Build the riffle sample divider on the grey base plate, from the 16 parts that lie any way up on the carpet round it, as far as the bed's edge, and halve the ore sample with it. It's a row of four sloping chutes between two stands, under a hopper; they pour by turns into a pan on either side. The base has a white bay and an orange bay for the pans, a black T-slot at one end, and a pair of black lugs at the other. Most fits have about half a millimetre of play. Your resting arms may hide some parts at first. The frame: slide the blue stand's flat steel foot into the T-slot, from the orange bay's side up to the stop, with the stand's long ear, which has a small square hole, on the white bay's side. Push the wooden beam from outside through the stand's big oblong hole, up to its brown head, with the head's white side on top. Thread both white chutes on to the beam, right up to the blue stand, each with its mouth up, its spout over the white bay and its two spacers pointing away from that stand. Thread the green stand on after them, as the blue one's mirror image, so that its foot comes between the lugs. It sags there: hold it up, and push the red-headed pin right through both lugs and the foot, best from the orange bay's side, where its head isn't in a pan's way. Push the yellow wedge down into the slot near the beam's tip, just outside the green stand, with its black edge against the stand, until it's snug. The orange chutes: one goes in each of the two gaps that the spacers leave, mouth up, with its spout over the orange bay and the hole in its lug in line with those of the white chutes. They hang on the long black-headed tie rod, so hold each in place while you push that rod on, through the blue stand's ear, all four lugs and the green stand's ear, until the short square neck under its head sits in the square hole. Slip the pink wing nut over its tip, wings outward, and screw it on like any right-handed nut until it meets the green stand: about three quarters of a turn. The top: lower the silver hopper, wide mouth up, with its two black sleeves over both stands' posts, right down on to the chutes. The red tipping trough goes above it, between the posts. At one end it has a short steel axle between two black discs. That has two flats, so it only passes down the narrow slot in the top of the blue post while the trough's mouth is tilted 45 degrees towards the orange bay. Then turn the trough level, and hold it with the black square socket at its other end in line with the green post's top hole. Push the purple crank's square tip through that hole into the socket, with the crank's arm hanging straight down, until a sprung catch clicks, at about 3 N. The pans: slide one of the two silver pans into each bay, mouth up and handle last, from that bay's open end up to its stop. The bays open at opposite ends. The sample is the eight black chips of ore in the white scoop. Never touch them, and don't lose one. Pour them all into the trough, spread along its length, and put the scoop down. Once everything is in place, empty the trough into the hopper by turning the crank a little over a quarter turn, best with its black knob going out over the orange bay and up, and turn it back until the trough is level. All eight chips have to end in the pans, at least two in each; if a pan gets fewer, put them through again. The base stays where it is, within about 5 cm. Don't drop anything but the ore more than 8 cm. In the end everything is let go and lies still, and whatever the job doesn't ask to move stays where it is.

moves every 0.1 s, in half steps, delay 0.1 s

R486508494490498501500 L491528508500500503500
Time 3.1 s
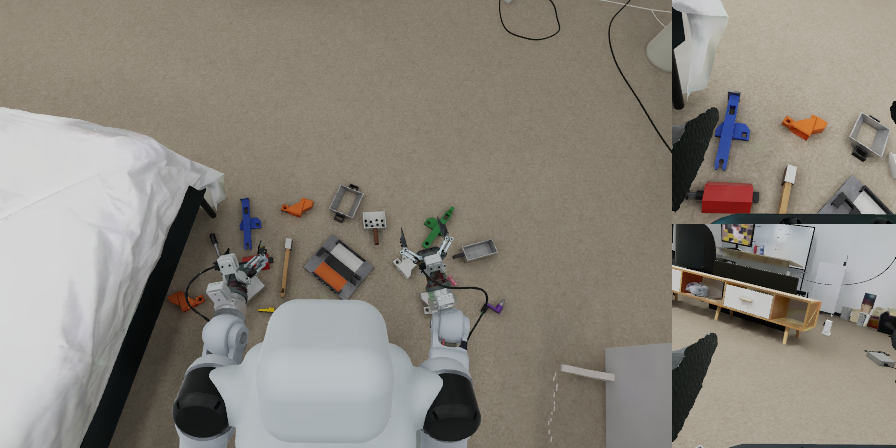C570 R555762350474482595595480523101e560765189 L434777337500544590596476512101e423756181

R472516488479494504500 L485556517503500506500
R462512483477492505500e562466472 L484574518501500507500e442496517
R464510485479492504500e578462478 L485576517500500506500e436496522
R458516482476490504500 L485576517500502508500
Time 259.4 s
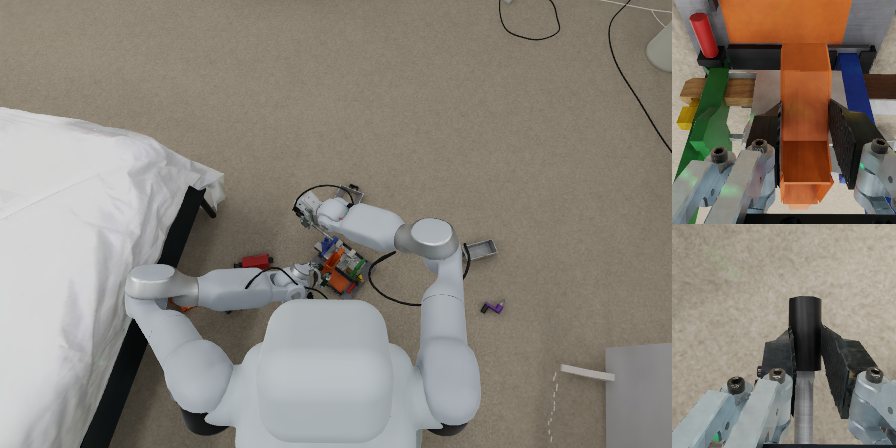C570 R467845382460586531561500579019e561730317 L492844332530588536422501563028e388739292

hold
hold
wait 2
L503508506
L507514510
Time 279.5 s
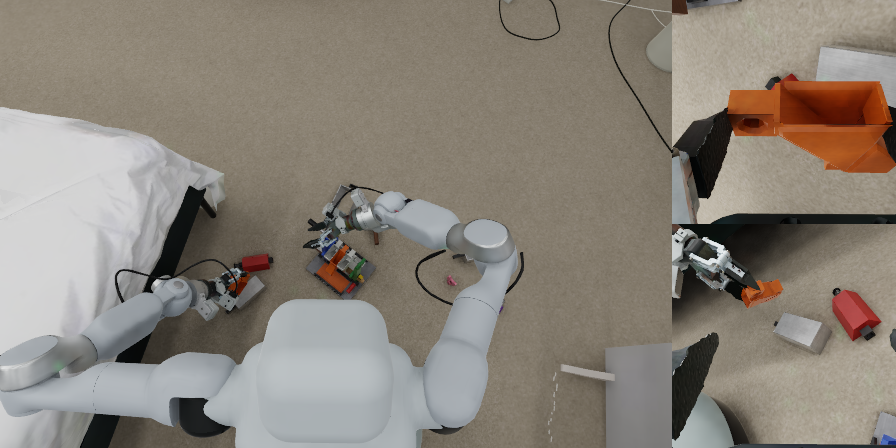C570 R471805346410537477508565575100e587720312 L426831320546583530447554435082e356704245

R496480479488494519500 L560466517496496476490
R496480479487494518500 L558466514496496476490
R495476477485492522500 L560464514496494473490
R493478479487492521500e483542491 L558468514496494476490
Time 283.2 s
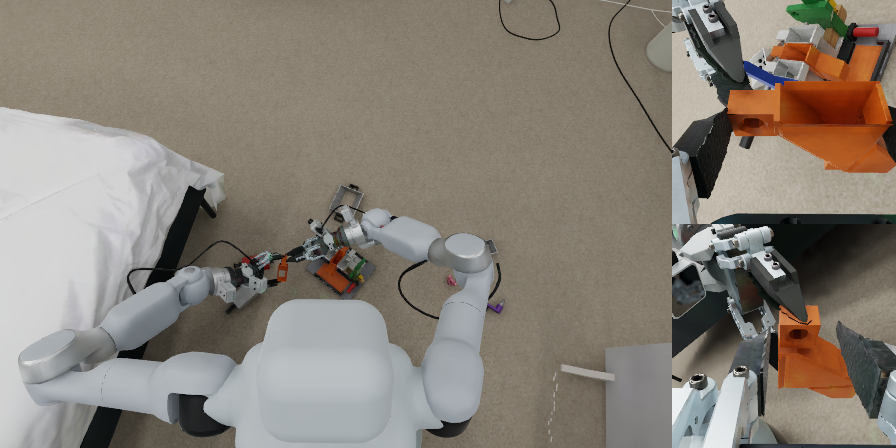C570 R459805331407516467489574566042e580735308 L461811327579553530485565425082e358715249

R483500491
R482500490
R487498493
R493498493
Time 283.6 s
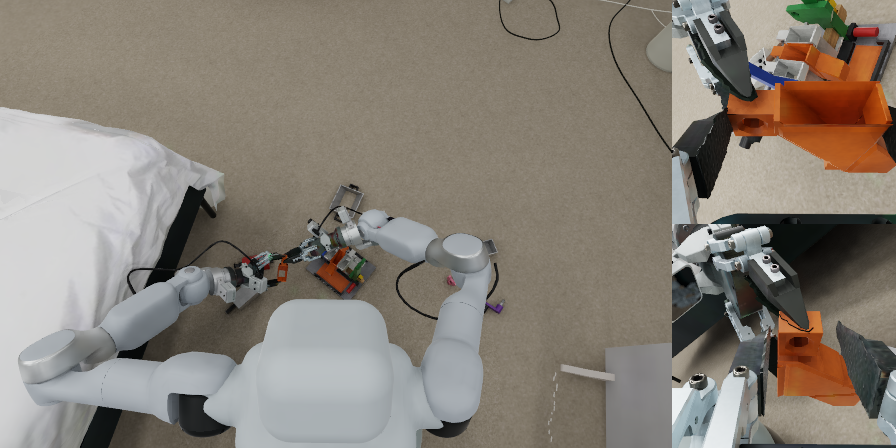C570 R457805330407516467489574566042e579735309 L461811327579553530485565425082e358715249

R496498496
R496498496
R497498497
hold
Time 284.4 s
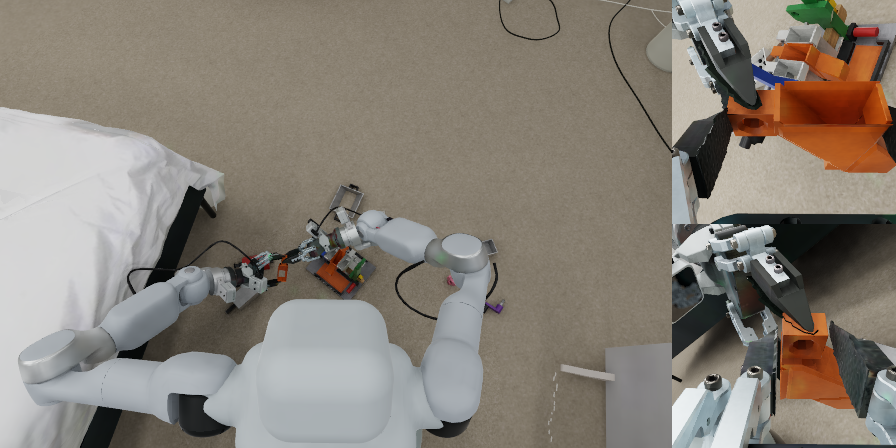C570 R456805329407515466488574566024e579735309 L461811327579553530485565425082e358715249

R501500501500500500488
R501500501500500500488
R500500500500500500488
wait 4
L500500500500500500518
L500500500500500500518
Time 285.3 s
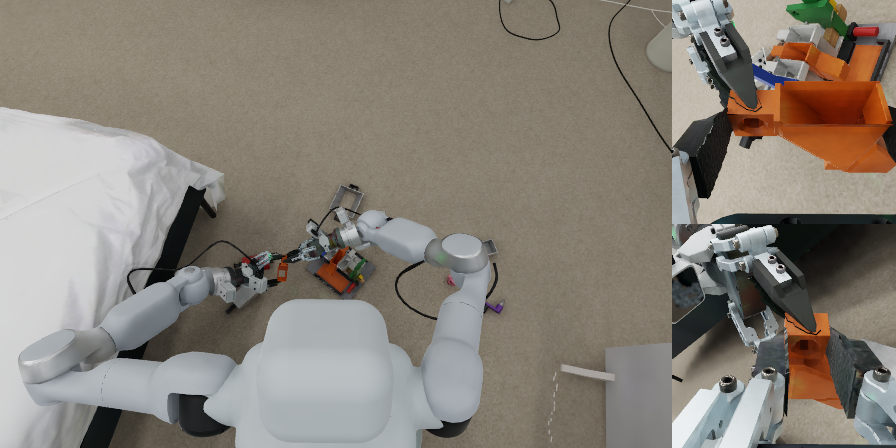C570 R456805329407515466488574566024e579735309 L461811327579553530485565425084e358715249

L500500500500500500515
L499500501500500500505
hold
hold
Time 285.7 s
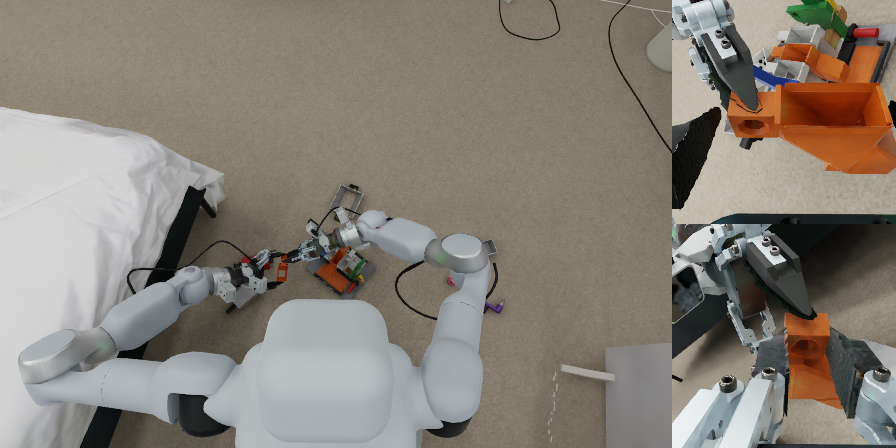C570 R456805329407515466488574566024e579735309 L461811327579553530485565425099e357713248

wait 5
L482488492
L464474485
L444462479
L438456473
L459474483
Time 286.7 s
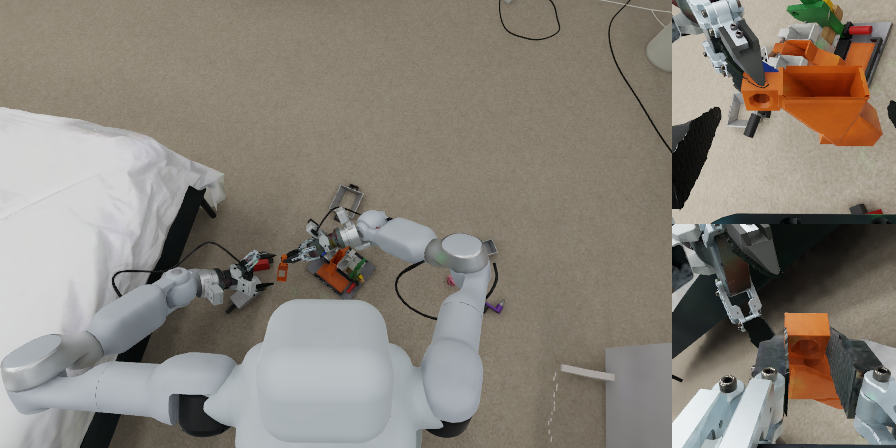C570 R456805329407515466488574566024e579735309 L450804323579553530485565425099e356706245

L489492494
L506498497
L504498499
L503498497
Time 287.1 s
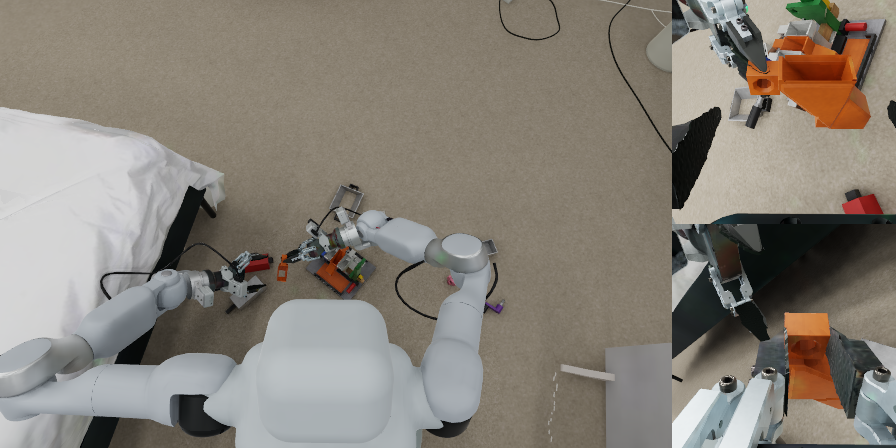C570 R456805329407515466488574566024e579735309 L449803323579554530485565425099e355701243

hold
hold
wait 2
R498504507492512497490 L500502497496488490500
R497510511485522495490 L500502497492476480500
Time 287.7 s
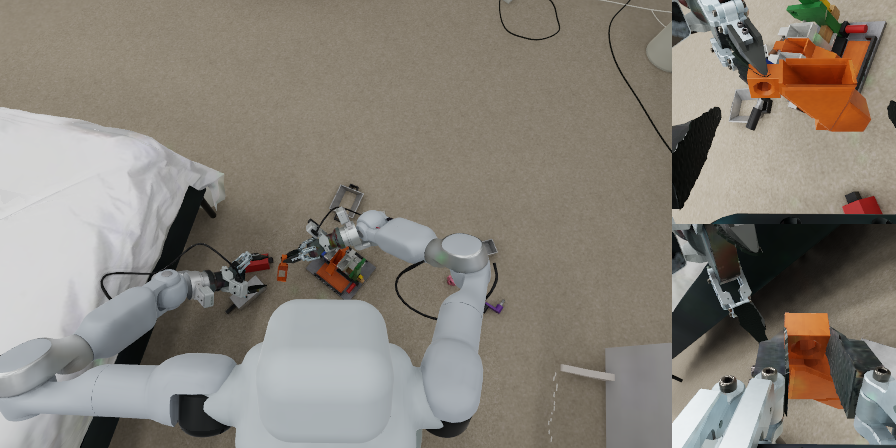C570 R456805331406516470492576565024e580736308 L450802324580550533490565425099e355701243

R498510504480524497490 L496512487489474477500
R494508503479524495490 L496512487491474479500
R493506504480524494490 L496514487489474477500
R493506504482524495490 L499512487489474477500
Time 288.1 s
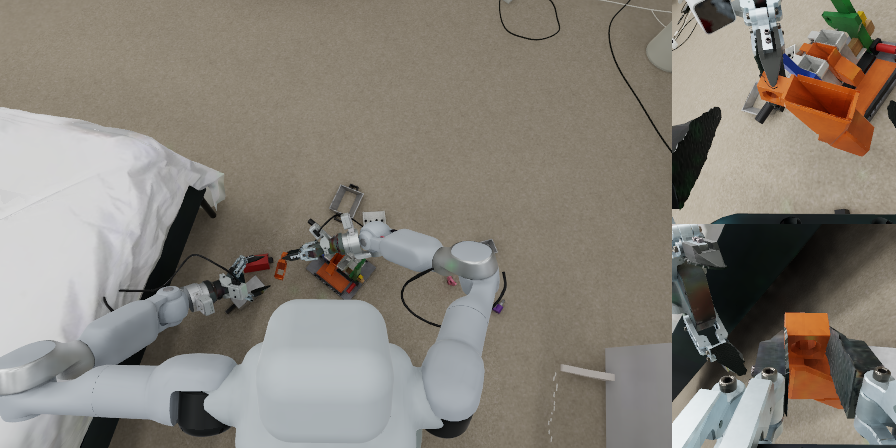C570 R455808333402517486507584554024e585738303 L449803322580539546516560422099e355703243

R494506503480524497490 L497512489488474478500
R494506503480524497490 L499510487489474477500
R496502498489512497490 L500510489489474477500
R497496494e507510487 L500512486488474476500
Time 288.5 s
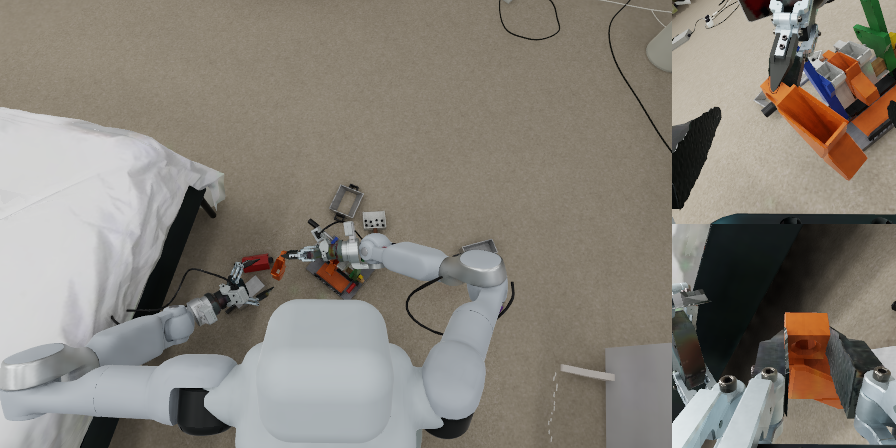C570 R454810334402519498517589542024e589740300 L449804321575529559541549423099e356706243

R500496500e504508490 L500508489489474477500
L499510487489476477500
L500508489489476477500
L500510489489474477500
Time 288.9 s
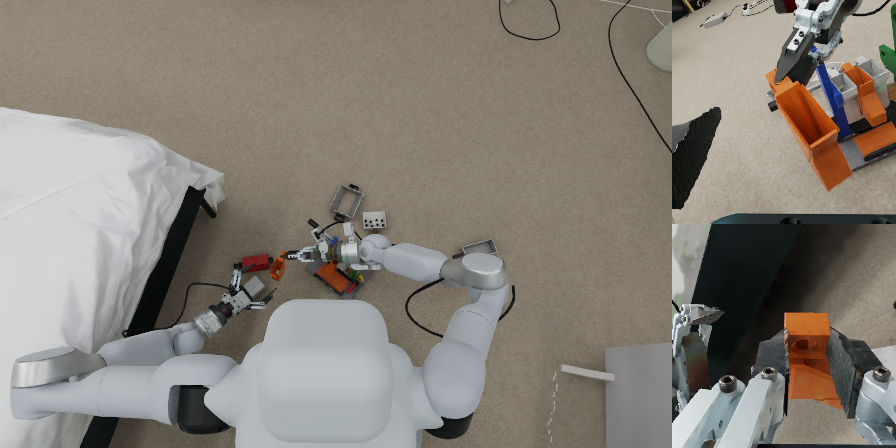C570 R454809335402519498517589542024e590741298 L448804320567521571563535431099e357712242

L500508489491474476500
L505508487489474474500
L502508487488474476500
L503506489489474477500
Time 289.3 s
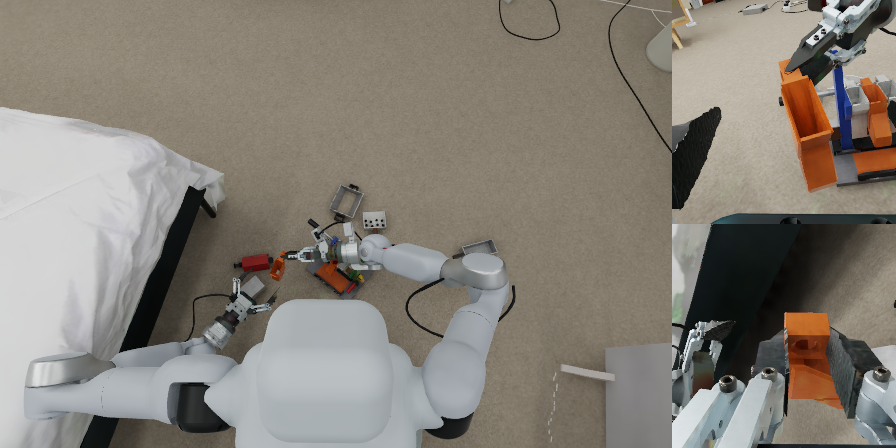C570 R454809334402519498517589542024e590741298 L448805319555515582580518443099e359719240

L503506489491474476500e513540473
L503506489489476474500e515540469
L500504494495484486500
hold
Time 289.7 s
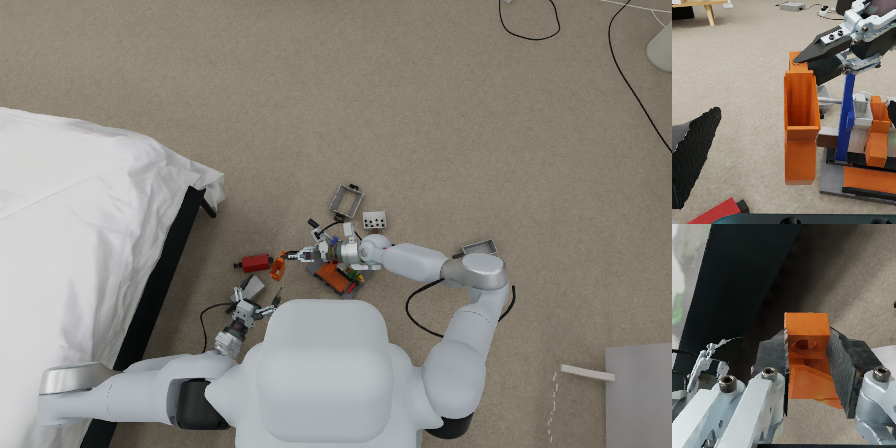C570 R454809334402519498517589542024e590741298 L448806317543513589590502457099e361725237

hold
hold
hold
L500518503494500503460
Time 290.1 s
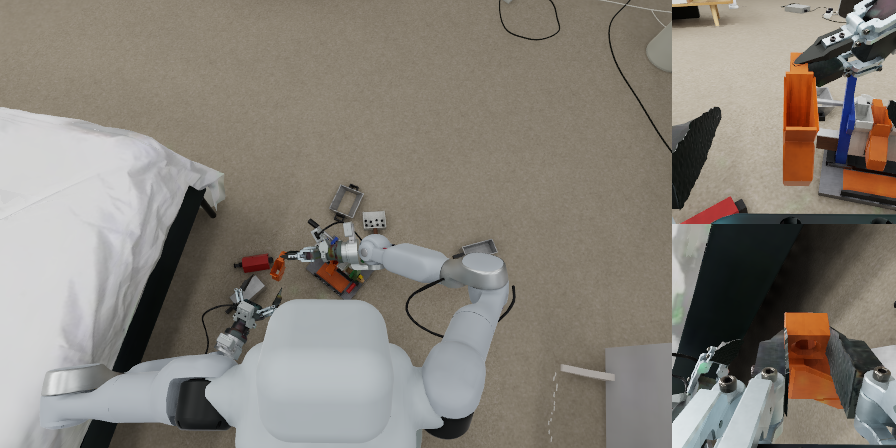C570 R454809334402519498517589542024e590741298 L448806318542513590590502457099e361726236

L501536504490500504460
L504540504489502505460
L504542504490500507475
L503542506490500507487
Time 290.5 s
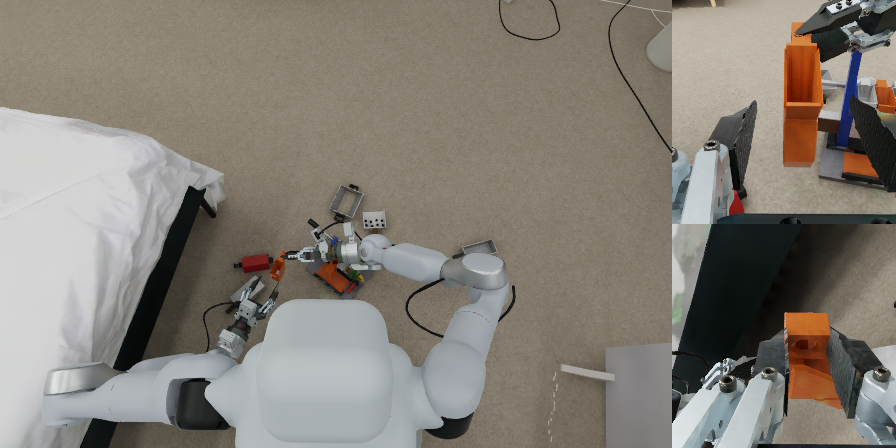C570 R454809334402519498517589542024e590741298 L448814319541521588590503457051e362728237

L506544503489500505495
L507540513490500504500e509520489
L512536519493500504500e510524488
L507528521496500504500
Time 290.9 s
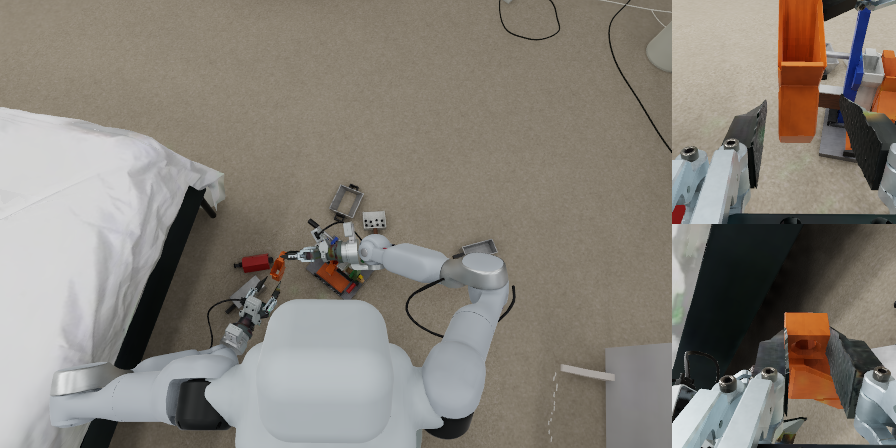C570 R454809334402519498517589542024e590741298 L450822321541529587590503457047e363731236

L504516510
L502506514
L505506517
L507504519
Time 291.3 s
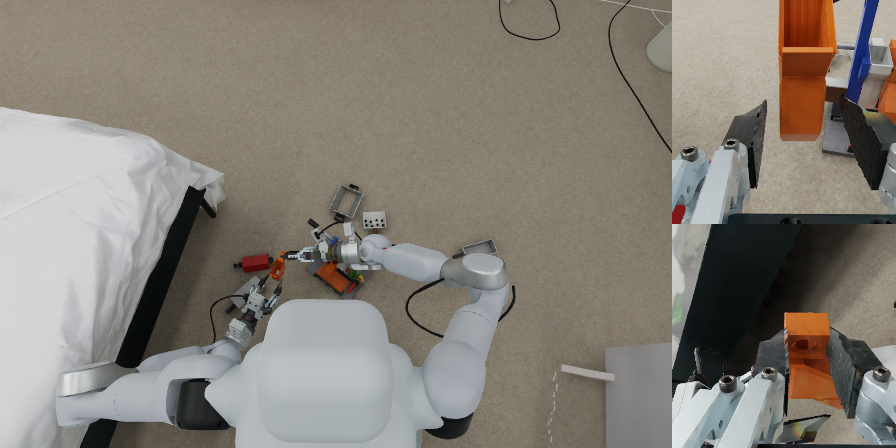C570 R454809334402519498517589542024e590741298 L451825324541531586590503456047e364734236

L507504516
L505504511e506512489
L505504511e507512487
L503506511
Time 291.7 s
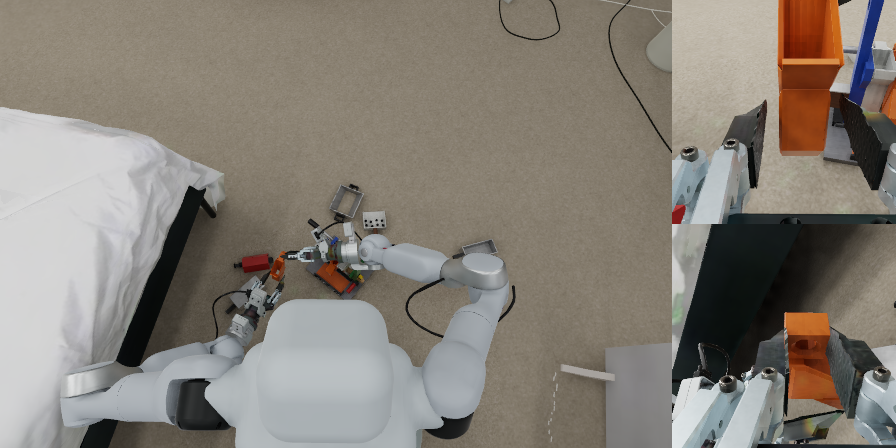C570 R454809334402519498517589542024e590741298 L452825326541530586590503456047e366736236

L505506511
L503504509
hold
hold
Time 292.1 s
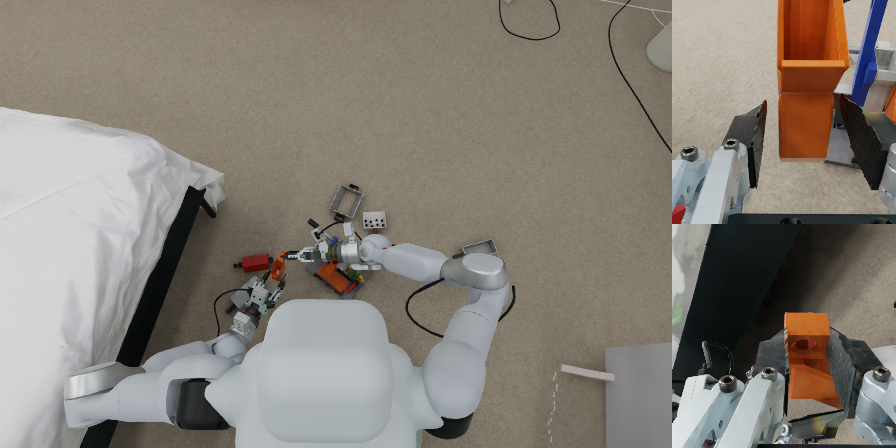C570 R454809334402519498517589542024e590741298 L453826328541531586590503456047e366737236

hold
hold
L500500500500500500469
L500500500500500500469
L500500500500500500478
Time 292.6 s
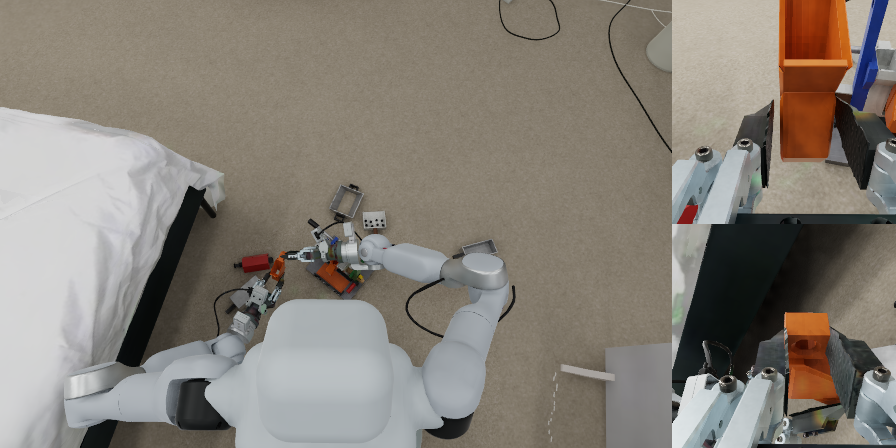C570 R454809334402519498517589542024e590741298 L453826328541531586590503456028e366737236

L500500500500500500489
L500500500500500500488
L500500500500500500488
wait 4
R500500500500500500518
R500500500500500500518
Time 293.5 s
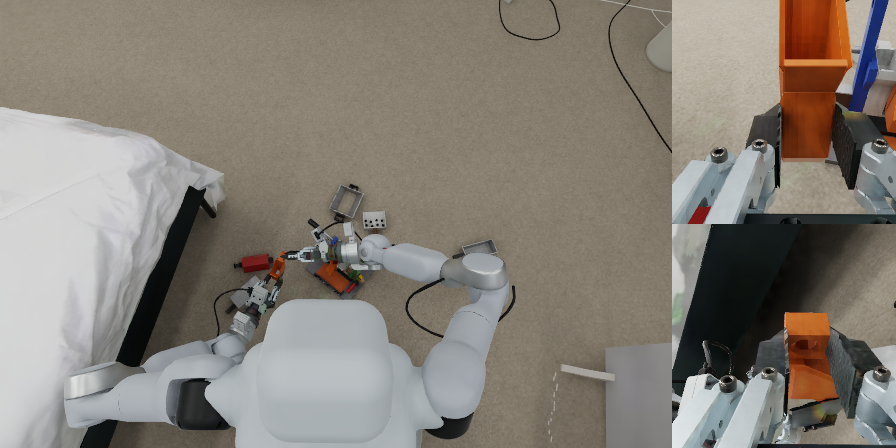C570 R454809334402519498517589542026e590741298 L453826328541531586590503456028e366737236

R500500500500500500514
hold
hold
hold
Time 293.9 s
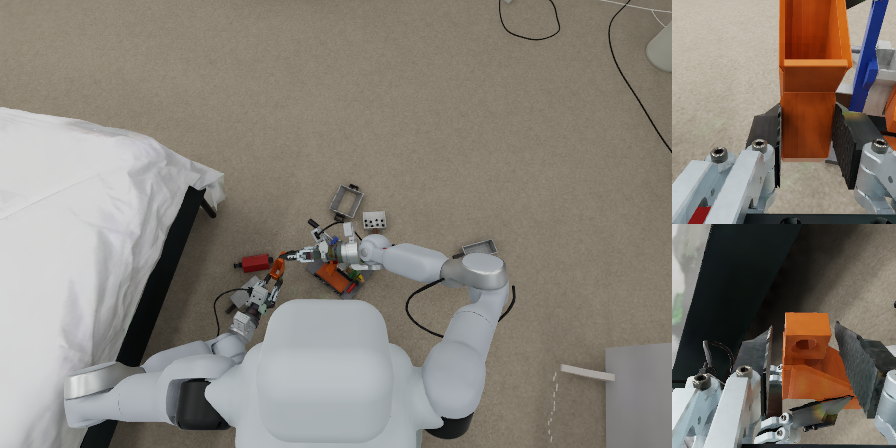C570 R454809334402519498517589542040e591740298 L453826328541531586590503456028e366737236

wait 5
R523494501
R542492501
R537494504
R527494502
R524492496
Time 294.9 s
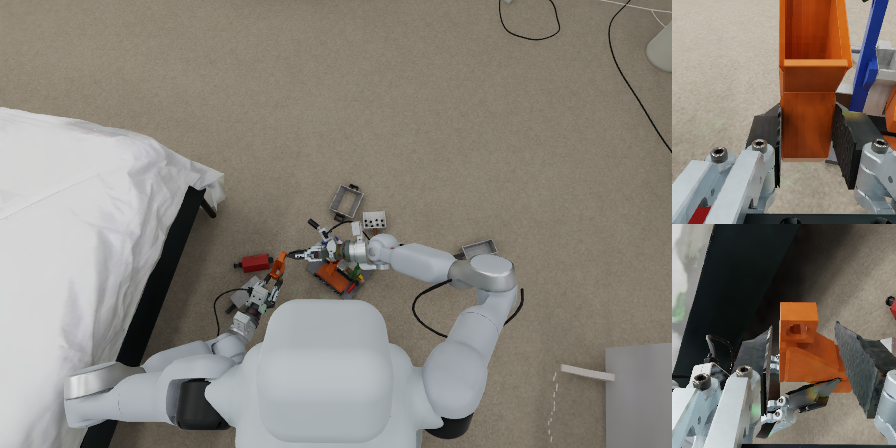C570 R461808334402519498516590541040e595738296 L453826328541531586590503456028e366737236

R527494502
R523494501
R517496500e512500489
R516498499e512502489
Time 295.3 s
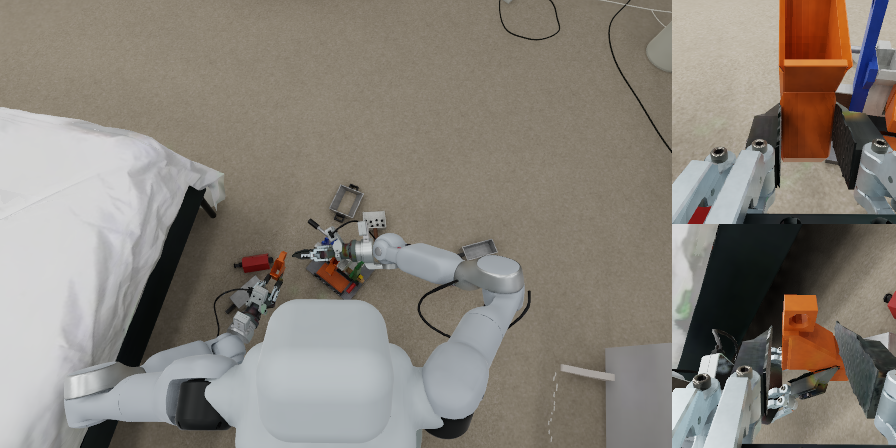C570 R466807335402519498517589542040e598737295 L453826328541531586590503456028e366737236

R513494502
R513496499
R513496499
R508498500
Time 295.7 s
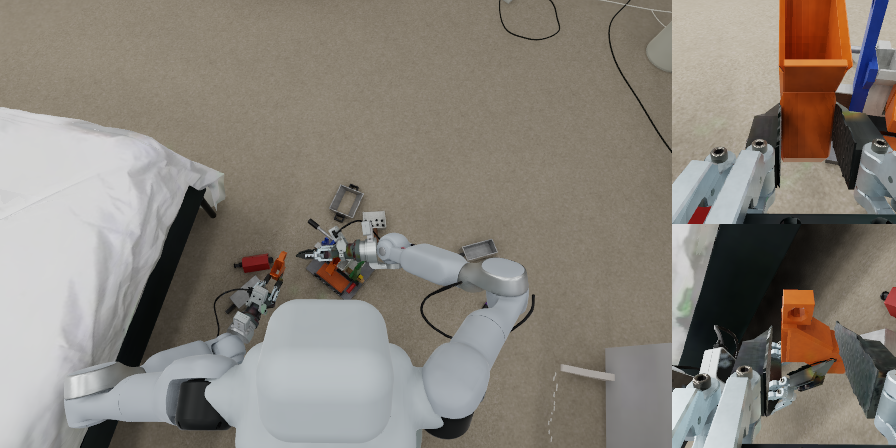C570 R468807335402519498517589541040e600737294 L453826328541531586590503456028e366737236

hold
hold
hold
R495474524500500500540 L488468470
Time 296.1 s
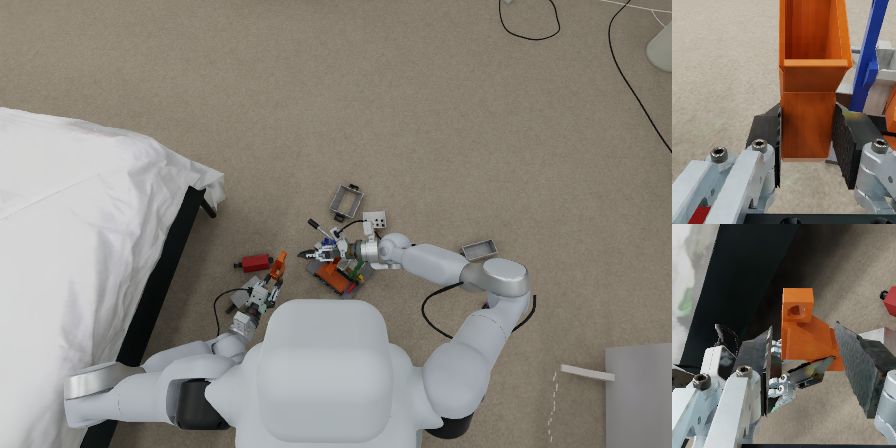C570 R469807334402519498517589541040e600736294 L453826328541531586590503456028e365735235

R490452548500500500540 L476438440
R487440559503502503540 L514452442489506503490
R487446553501502501532 L559480458479514507490
R493466539501500499520 L561482478484512504490
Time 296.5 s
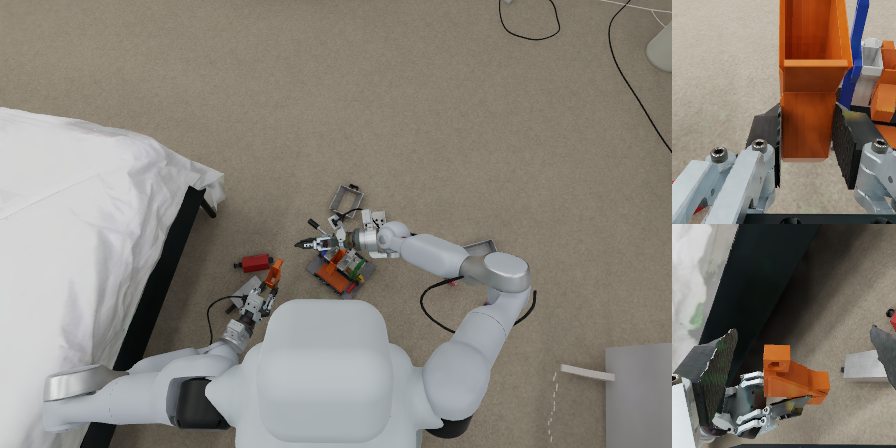C570 R467797343402519498516590541091e599733297 L454819318543539582588503452028e362728235

R493466539503500500510 L557494490486510502490
R493464539 L568512493483512505490
R492460544 L576510499483514505490
R495474530 L576508499482514504490
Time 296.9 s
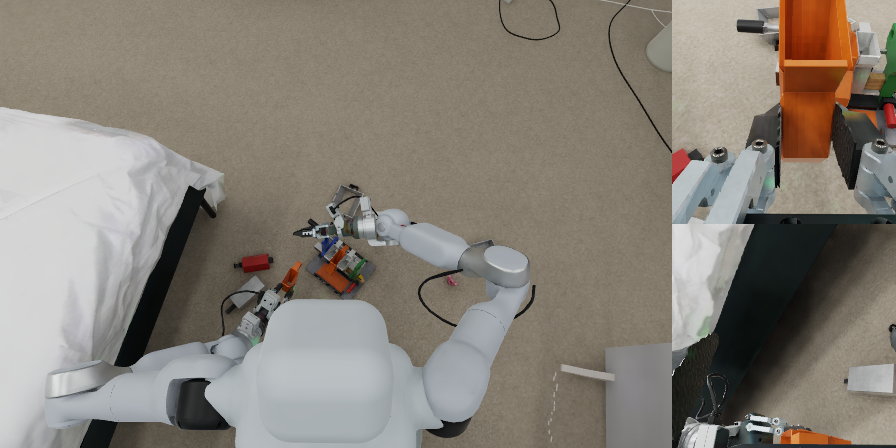C570 R465790350402518498516590541100e598731299 L467821316547550572583501445028e363730237

R498492513 L574508502483512505490e523546503
L575508503484512504490e528552504
L573510505484512504490
L569512506484514507490
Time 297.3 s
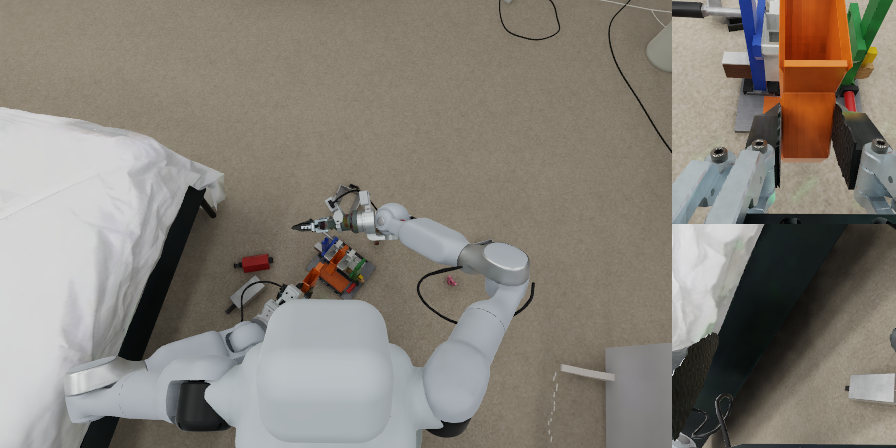C570 R465789352402518498516589542100e597730300 L482825316551562560578496437028e368740240

L572510506483514505490
L565524510487510504490
L555540517491506503490
L542550512493506504490
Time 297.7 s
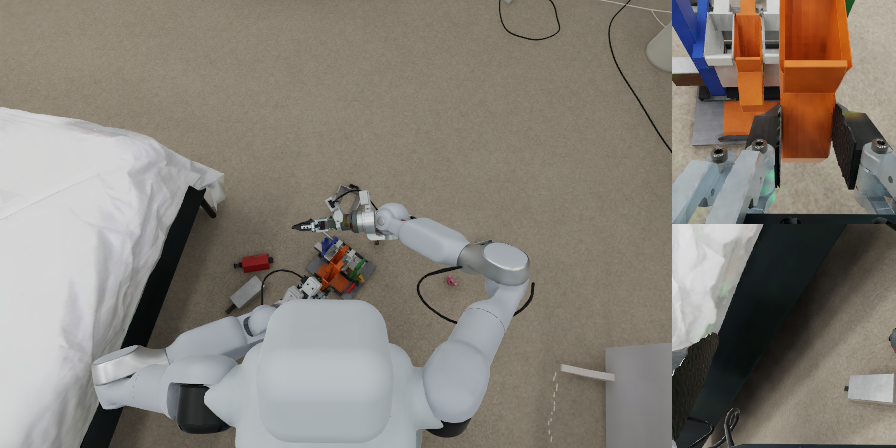C570 R465789352402518498516589542100e597729301 L495829318553569549573492432028e376751245

Re498488507 L524532508496504504490
Re498486510 L514530509
L513532507
L510534507
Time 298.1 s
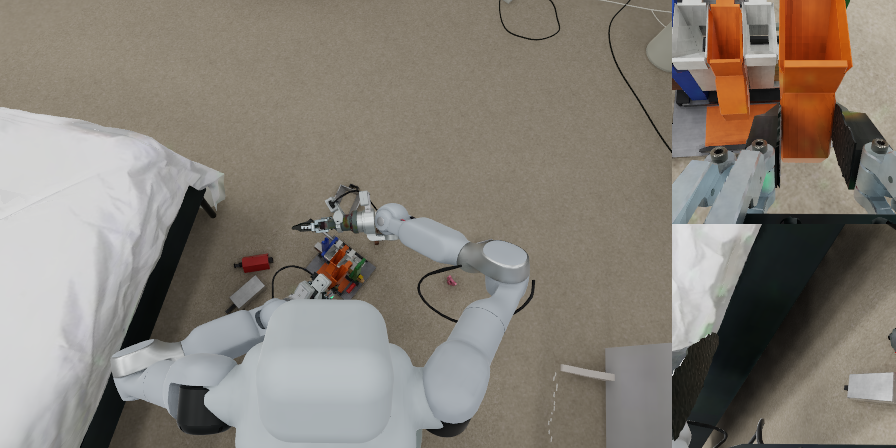C570 R465789352402519498516589542100e597728301 L500836320553570547572492431028e381756248

L508528506
L507522504
L506518503e505502517
L506516503e504500518
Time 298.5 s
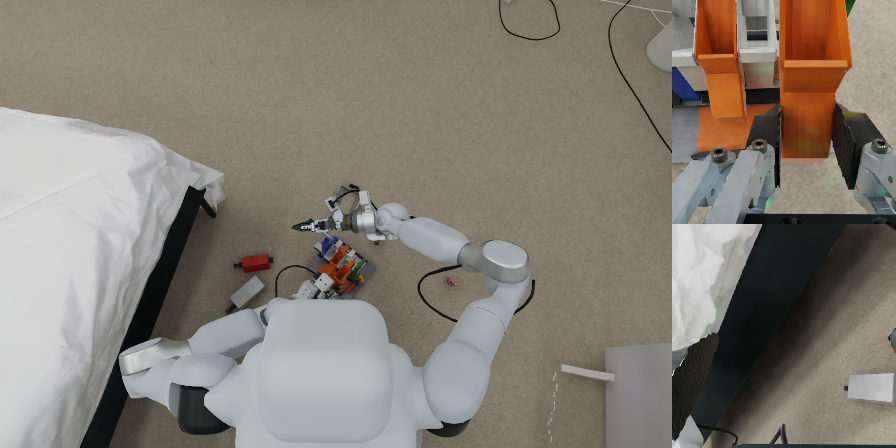C570 R465789352402519498516589542100e597728301 L502840321553571547572492431028e384759250

L504514504
L506514503
L506514503
L503510500
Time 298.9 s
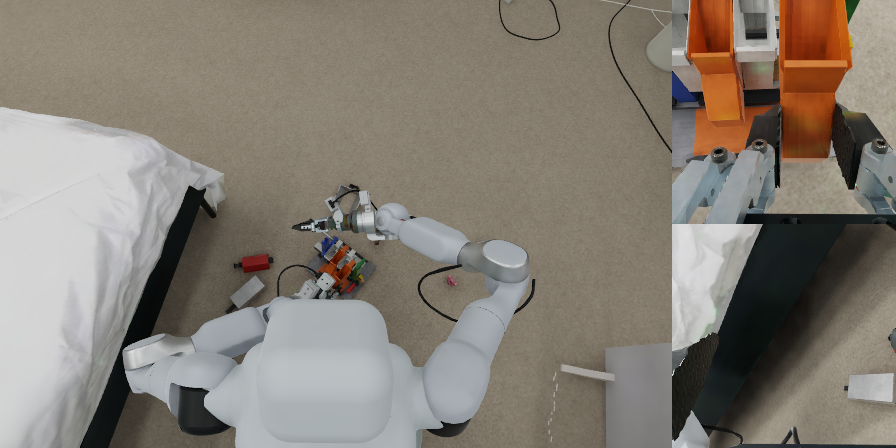C570 R465789352402519498516589542100e597728302 L503843322553571547572492431028e385759252

L500504497
L500502497
hold
L503504500
L504506502
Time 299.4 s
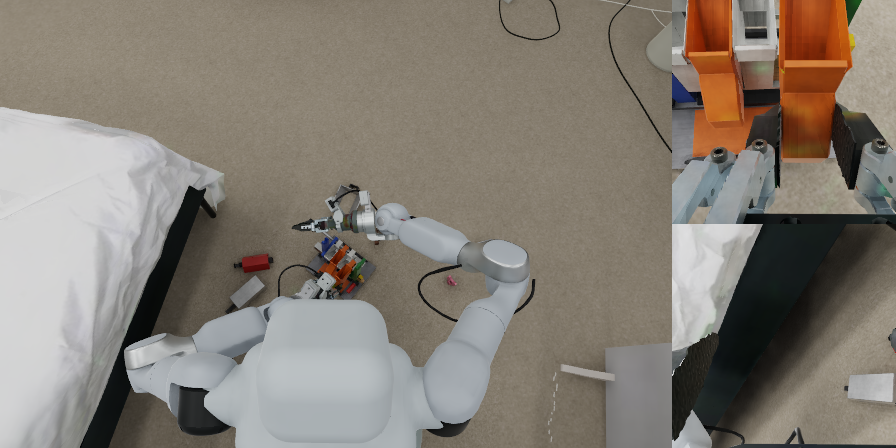C570 R465789352402519498516589542100e597728302 L503843322553571547572492431028e386760252

L504506504
L503506503
L503504503
L503504503
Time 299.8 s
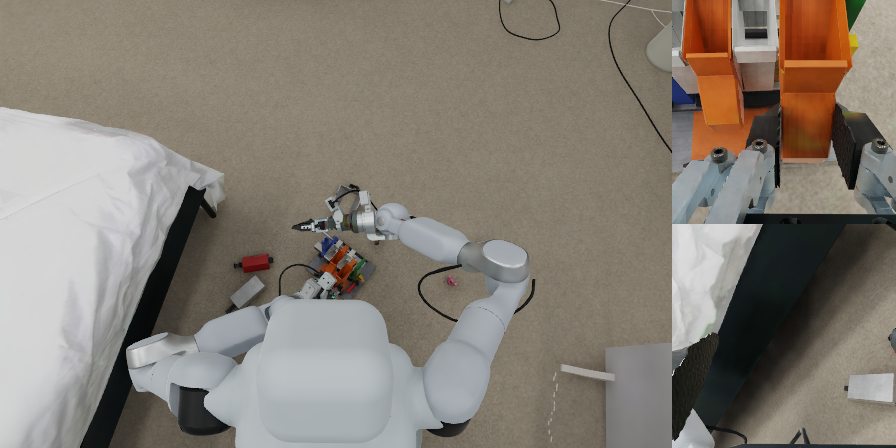C570 R465789352402519498516589542100e597728302 L503844323553571547572492431028e386760253

L500504503
Le498496513
L501502501500496503490e504500510
L501504504503494506490
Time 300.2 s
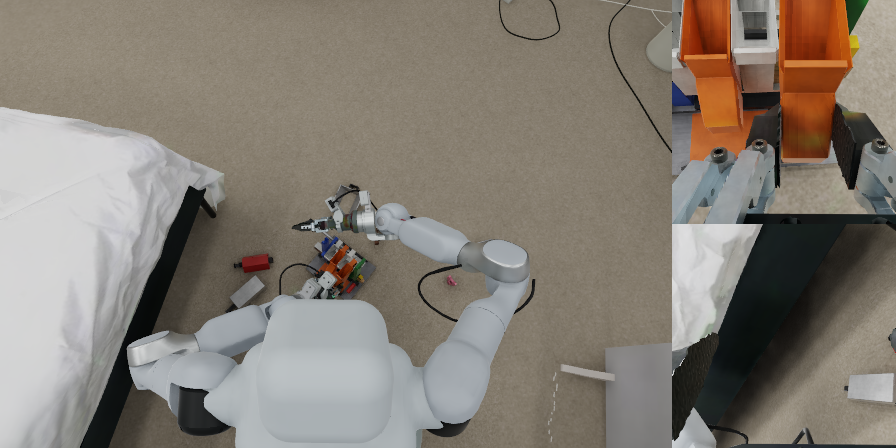C570 R465789352402519498516589542100e597728302 L503845324552571548573493432028e387761253

L507504502504492504490
L503506500504492504490
L503508500503492506490
L503508500504490507490
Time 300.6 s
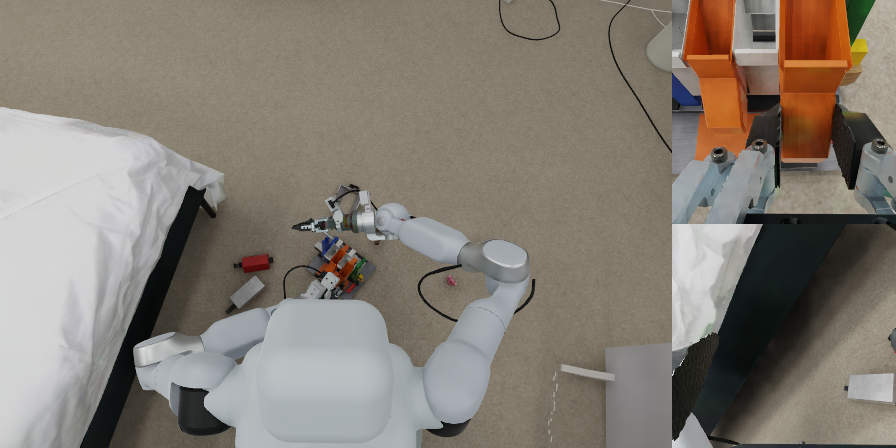C570 R465789352402519498516589542100e597728302 L504845325547571553577497436028e390763253

L503506500503494506490
L500504497
hold
hold
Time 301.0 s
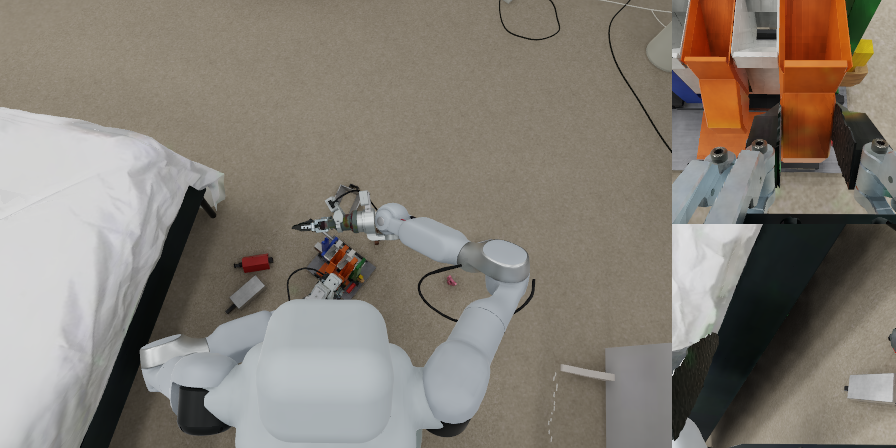C570 R465789352402519498516589542100e597728302 L505846325544572555578500438028e392765252

hold
L503508503
L507516507
L510520510497500500490
L510520510
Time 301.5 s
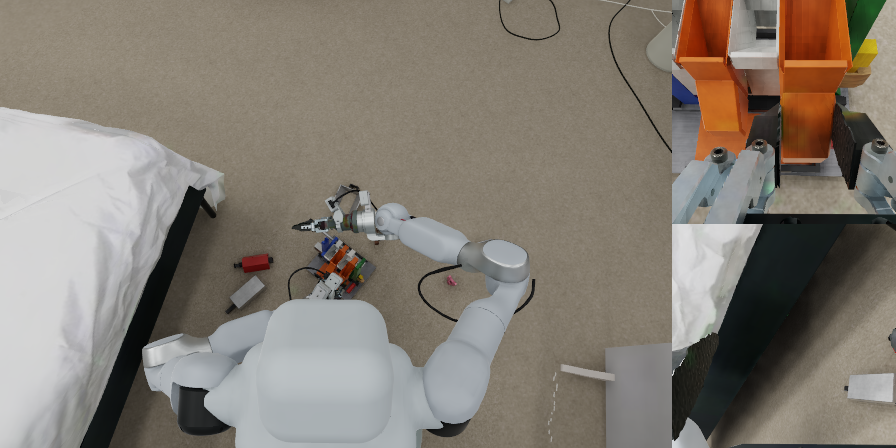C570 R465789352402519498516589542100e597728302 L506848326543572554579499438028e394766253

L508518512499500501490
L507518510
L506512506
L504512504499500501490e505500520
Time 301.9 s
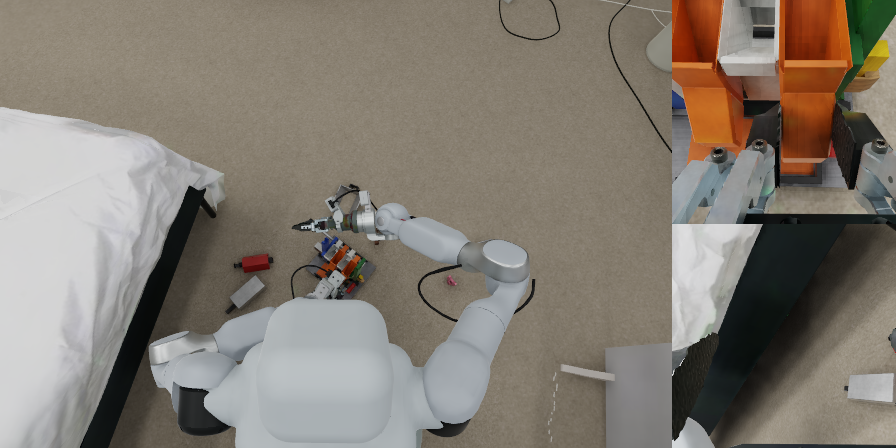C570 R465789352402519498516589542100e597728302 L507851328543573554579499438028e397767255

L507512507e506500524
L507512510
L506512506
L503510503
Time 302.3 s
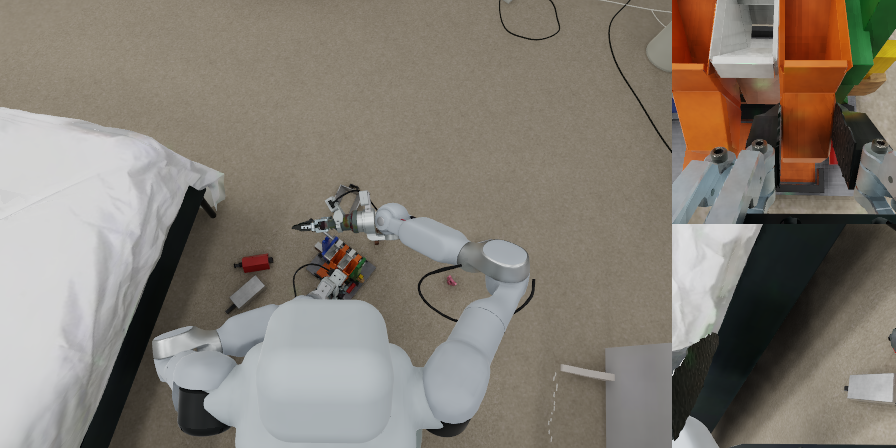C570 R465789352402519498516589542100e597728302 L508854329542573553579499438028e398767258

L501506501
hold
hold
hold
